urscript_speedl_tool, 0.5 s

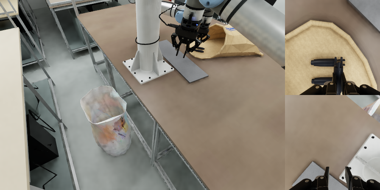R 185 408 625, -9 100 3, -91 -9 41, 33. L 415 583 1015, 0 100 0, -92 0 39, 12. Camera 634, -1 75 66, 100 2 0

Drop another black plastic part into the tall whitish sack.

speedl(in_tool([0.000, 0.000, 0.000, 0.00, 0.00, 0.00]), a=5) # right
rq_move(160) # right
speedl(in_tool([0.000, 0.000, -0.036, 0.00, 0.00, 0.00]), a=5) # left
rq_move(255) # left
